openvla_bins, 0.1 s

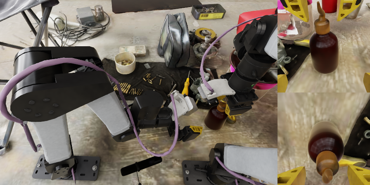R 270 35 478, 2 62 78, -14 -78 62, 47. L 178 77 501, 97 -2 26, 18 78 -61, 86. Camera 533, -1 -60 -80

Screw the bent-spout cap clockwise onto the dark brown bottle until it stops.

128 129 129 128 128 128 125 128 128 128 128 128 128 231
